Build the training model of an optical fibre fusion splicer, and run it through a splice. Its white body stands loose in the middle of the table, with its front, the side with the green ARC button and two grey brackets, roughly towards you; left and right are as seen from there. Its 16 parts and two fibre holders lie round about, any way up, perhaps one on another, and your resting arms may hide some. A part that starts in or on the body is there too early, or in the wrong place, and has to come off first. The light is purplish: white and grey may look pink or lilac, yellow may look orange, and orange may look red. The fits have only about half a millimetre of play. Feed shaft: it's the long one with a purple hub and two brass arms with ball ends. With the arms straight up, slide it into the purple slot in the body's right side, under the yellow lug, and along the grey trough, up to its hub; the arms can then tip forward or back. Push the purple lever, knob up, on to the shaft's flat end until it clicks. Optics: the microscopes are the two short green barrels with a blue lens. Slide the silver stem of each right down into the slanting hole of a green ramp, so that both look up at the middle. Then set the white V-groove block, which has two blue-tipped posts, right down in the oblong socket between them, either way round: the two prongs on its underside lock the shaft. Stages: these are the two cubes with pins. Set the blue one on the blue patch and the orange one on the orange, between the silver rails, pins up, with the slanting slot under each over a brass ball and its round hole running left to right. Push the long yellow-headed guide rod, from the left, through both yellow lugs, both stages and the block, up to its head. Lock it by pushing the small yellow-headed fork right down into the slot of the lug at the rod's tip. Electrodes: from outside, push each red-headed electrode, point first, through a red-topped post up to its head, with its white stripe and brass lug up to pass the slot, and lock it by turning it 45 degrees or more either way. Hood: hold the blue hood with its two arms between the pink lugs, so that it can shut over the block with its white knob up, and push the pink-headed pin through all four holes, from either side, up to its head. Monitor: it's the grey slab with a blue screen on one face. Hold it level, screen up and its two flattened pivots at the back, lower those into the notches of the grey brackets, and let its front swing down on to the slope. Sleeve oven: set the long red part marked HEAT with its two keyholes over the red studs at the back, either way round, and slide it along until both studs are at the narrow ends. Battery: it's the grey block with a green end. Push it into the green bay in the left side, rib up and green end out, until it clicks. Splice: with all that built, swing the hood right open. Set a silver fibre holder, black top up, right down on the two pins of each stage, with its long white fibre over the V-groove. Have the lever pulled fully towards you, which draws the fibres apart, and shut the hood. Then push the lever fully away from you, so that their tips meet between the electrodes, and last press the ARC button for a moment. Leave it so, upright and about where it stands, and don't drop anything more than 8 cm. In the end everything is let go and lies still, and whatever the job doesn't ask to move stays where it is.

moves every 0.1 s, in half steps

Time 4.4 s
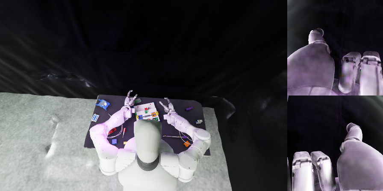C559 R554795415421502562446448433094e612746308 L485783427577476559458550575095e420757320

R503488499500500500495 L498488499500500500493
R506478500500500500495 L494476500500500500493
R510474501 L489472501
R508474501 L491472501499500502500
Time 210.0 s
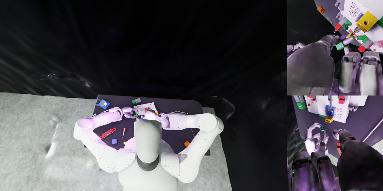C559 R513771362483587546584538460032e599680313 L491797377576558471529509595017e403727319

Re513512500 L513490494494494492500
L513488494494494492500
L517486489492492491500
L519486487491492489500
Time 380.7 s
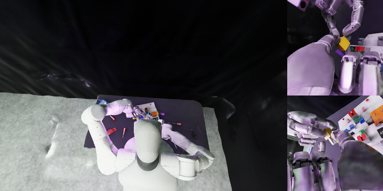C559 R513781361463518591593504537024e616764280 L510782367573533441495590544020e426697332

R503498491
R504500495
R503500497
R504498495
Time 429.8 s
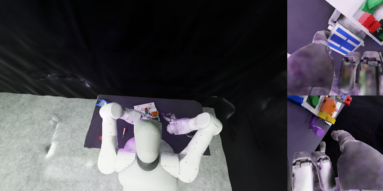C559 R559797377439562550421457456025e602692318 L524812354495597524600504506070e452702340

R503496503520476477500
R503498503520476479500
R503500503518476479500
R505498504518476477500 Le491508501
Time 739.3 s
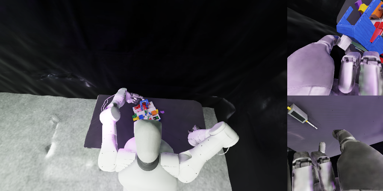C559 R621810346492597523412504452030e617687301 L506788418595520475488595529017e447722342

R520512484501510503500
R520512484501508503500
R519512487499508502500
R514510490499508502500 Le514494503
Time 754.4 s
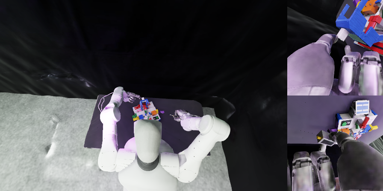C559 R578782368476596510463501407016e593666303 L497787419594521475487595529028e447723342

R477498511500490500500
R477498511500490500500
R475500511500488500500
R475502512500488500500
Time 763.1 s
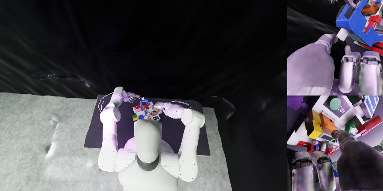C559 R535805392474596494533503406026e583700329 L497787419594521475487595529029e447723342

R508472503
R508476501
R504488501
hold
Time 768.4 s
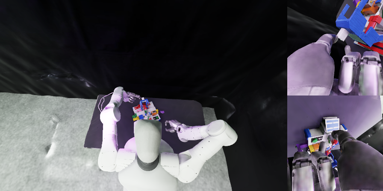C559 R558796348453588503483495402026e614684302 L497787419594521475487595529029e447723342

R504508482
R505512479502504501500
R505514479502506501500
R504514476501506503500e525522483
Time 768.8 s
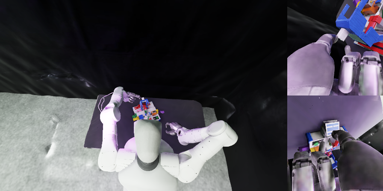C559 R559798343453588506480496402026e616686301 L497787419594521475487595529029e447723342

R506514477e533528477
R506514477500506500500
R504512476500506500500
R503508484e525522477
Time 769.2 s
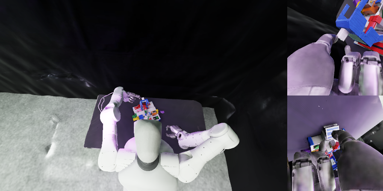C559 R560801338453588507477496403026e620691299 L497787419594521475487595529029e447723342

R503510484500502500500e534530469
R505514480502506501500
R504516476
R504514476500504500500e523528476
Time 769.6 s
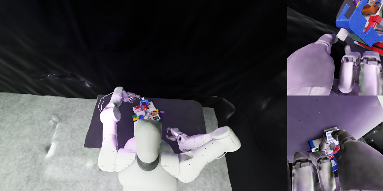C559 R561804334453588509475497403026e624695296 L497787419594521475487595529029e447723342

R503514478500506500500e531534464
R505514479501506503500
R504514476
R503510484500504500500e522526467
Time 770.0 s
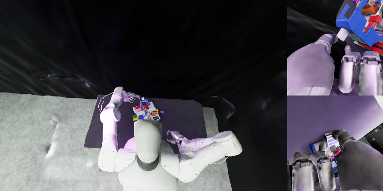C559 R562807329453587511472497404026e628701291 L497787419594521475487595529029e447723342

R503512484e527534452
R505514480502504501500
R503514478502506501500
R503516478e519534456
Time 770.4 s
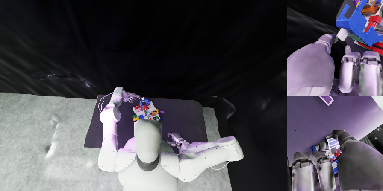C559 R563810325453587513469498405026e632707284 L497787419594521475487595529029e447723342

R504516476500504500500e523538440
R505514479
R505514480500504500500
R503510484e512530447
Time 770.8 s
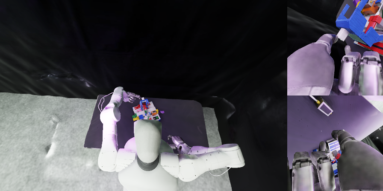C559 R564813321453587515467498406026e635712277 L497787419594521475487595529029e447723342

R503510484502504501500e513534431
R503510486
R503510484
R502508488500504500500e501526441
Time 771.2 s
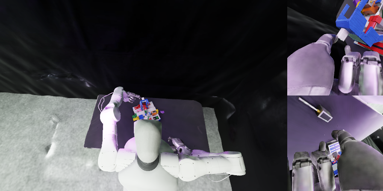C559 R564815317453587516465499406026e636717267 L497787419594521475487595529029e447723342

R503508491e502524446
R505510487
R501506490
R501506490500502500500
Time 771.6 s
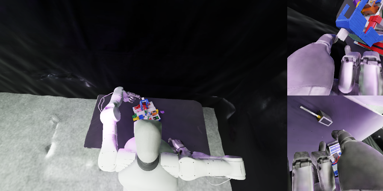C559 R565816315454587517463499407026e636719263 L497787419594521475487595529029e447723342

R503504492
R501504492e501506492
R500504494
R500506494
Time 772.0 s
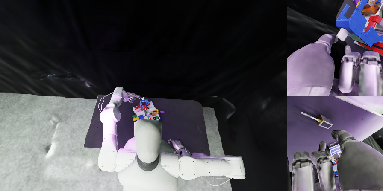C559 R565817314454587517463499407027e636720263 L497787419594521475487595529029e447723342

R501504496502502501500
R502504494e499508489
R500504494e500508481
R502506488
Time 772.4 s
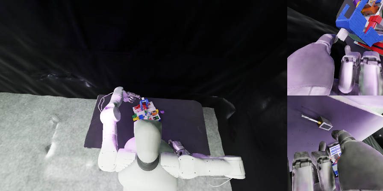C559 R565818312454587518462499407027e636720263 L497787419594521475487595529029e447723342

R503504492500502500500
R502504494
R500504494
R501504496
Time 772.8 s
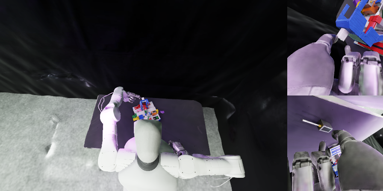C559 R565819311454587519461499408027e636721264 L497787419594521475487595529029e447723342

hold
Re500504487
Re500504487
R500502494
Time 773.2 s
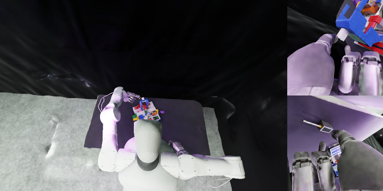C559 R565819311454587519461499408027e636721263 L497787419594521475487595529029e447723342

hold
hold
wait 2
R496510505500502500500
R491520508
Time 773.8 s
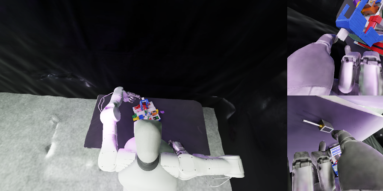C559 R565820312454586520461500408027e636722264 L497787419594521475487595529029e447723342

R489526502501504498500
R488528498
R487530494
R485528493
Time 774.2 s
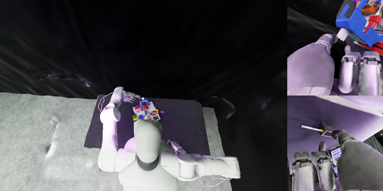C559 R563825314453586520461500408027e635729264 L497787419594521475487595529029e447723342

R487524494
R490520492
R492518493
R494512494498502499483
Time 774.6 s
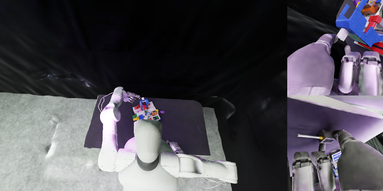C559 R561829314454587521459500409023e634735258 L497787419594521475487595529029e447723342

R498504495498500499483
R499500497498500499494
R501500498
hold
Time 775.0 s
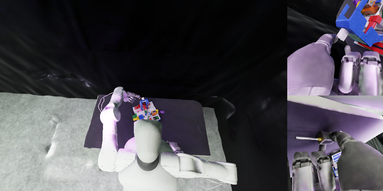C559 R561829314455587520459500409016e634736257 L497787419594521475487595529029e447723342

hold
R500488500
R500476500
R501476498
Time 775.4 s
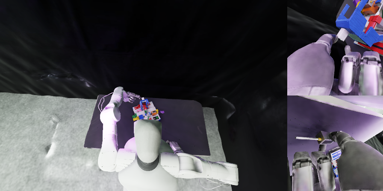C559 R561825314454587520459500409016e634733256 L497787419594521475487595529029e447723342

R501476498
R501476498
R501476498
R501488496
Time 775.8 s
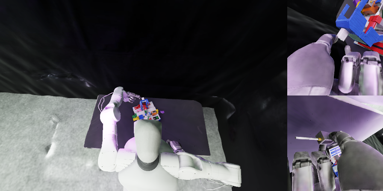C559 R561820314454587520459500409016e635730254 L497787419594521475487595529029e447723342

R501500496
hold
hold
hold
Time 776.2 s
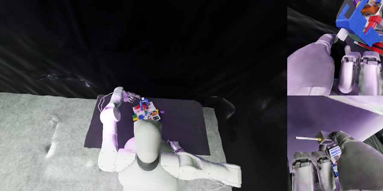C559 R561820314455587520459500409016e635729254 L497787419594521475487595529029e447723342

R505500510500496500500
R510500520500492500500
R515500524500492500500
R515500524502492501500
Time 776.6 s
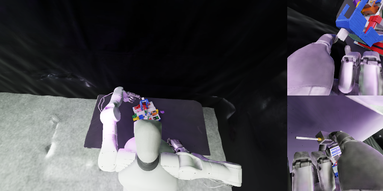C559 R563821317453587518464500407016e635728255 L497787419594521475487595529029e447723342

R515500524502490501500
R513502523500490500500
R512502525501492498500
R513500523500494500500
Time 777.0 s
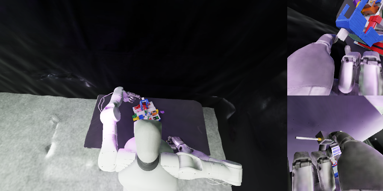C559 R566821322453587515470500405016e635727256 L497787419594521475487595529029e447723342

R513500523500492500500
R513500523500490500500
R513500523500492500500
R515500524500492500500
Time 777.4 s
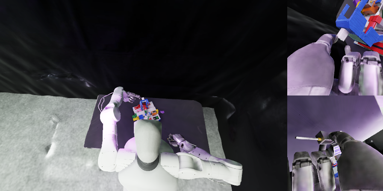C559 R569821327452587512476500403016e635727257 L497787419594521475487595529029e447723342

R514500526500492500500
R512500525502492501500
R513500523502492501500
R511500523500492500500
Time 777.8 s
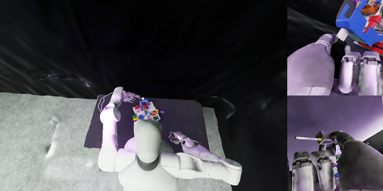C559 R572821333451587509482500402016e635729258 L497787419594521475487595529029e447723342

R511500523500492500500
R513500523500492500500
R512502525500492500500
R512500525500492500500
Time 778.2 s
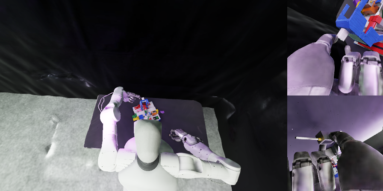C559 R575822338451587506489500401016e635732258 L497787419594521475487595529029e447723342

R511500523502492501500
R512500521502494501500
R511500518500494500500
R509500518500494500500
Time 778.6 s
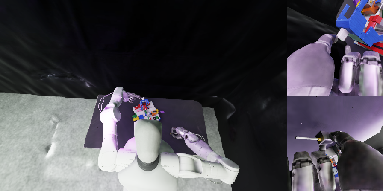C559 R577822341451587504493500400016e634735259 L497787419594521475487595529029e447723342

R507500515500494500500
R504500512
R502504507
R502510505500498500500
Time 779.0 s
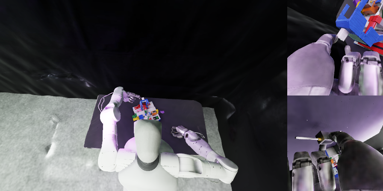C559 R579823344451587503496501400016e633737259 L497787419594521475487595529029e447723342

R501510504
R501508504
R501508503500498500500
R501508503
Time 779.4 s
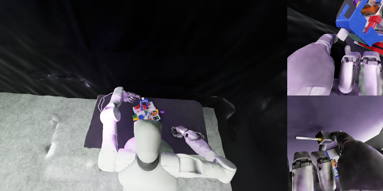C559 R579825345451587502497501400016e633740260 L497787419594521475487595529029e447723342

R501508503
R499506502
R499506502500498500500
R501506503
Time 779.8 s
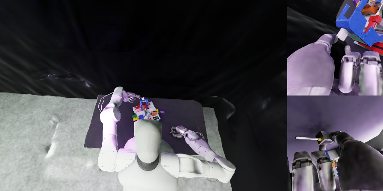C559 R579826345451587502497501400016e632741260 L497787419594521475487595529029e447723342

R501506503
R501506503
R500506500
R498506499
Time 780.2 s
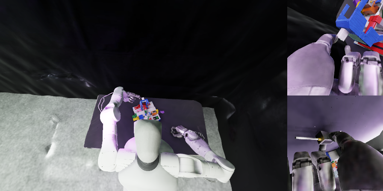C559 R579828345451587502497500400016e632742260 L497787419594521475487595529029e447723342

R500506500
R500506500
R500504500
R499502502
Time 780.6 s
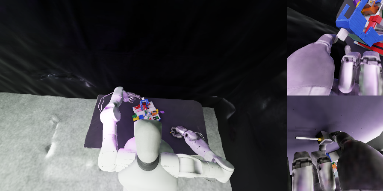C559 R580829345451587502497500400016e631743260 L497787419594521475487595529029e447723342

hold
hold
hold
hold
R500500500500498500515
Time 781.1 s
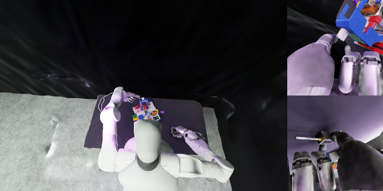C559 R579829346451587502498501400017e631743260 L497787419594521475487595529029e447723342

R500500500500498500515
R498500499500500500507
hold
hold
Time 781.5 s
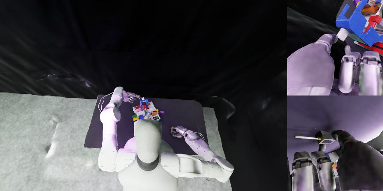C559 R579829346451587501498501400026e631744260 L497787419594521475487595529029e447723342

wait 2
R506492500
R511482499
R513478500
R515476499
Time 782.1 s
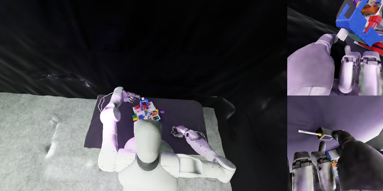C559 R581825345451587501498500400026e633740260 L497787419594521475487595529029e447723342

R513478500
R513478500500500500505
R513476500499500502505
R515476501
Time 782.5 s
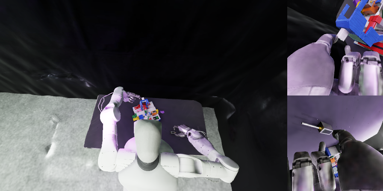C559 R584821345450587501498500400030e634735260 L497787419594521475487595529029e447723342

R508484501
R503494499
hold
hold
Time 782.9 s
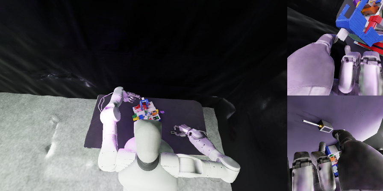C559 R585819345451587501498500400030e635733260 L497787419594521475487595529029e447723342

hold
R497498501501500490500
R493498502500500481500
R495498502499500478500
R497498501500500487500
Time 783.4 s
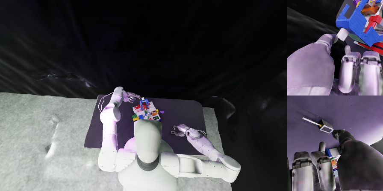C559 R584819345461592501498500400030e635731261 L497787419594521475487595529029e447723342

R497498501500500487500
R496498501498502480500
R493496502499502478500
R496498501498500487500
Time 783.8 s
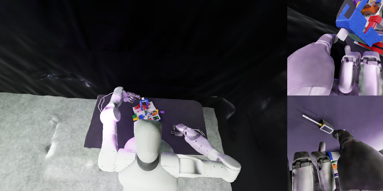C559 R583818346473596500497500400030e635731261 L497787419594521475487595529029e447723342

hold
hold
hold
hold
R497512501
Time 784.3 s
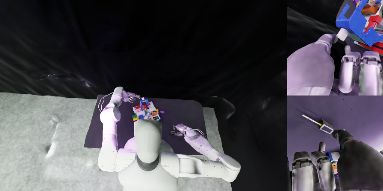C559 R583819346474597500498499400030e635732261 L497787419594521475487595529029e447723342

R493522502
R491526501
R494526500
R496514501
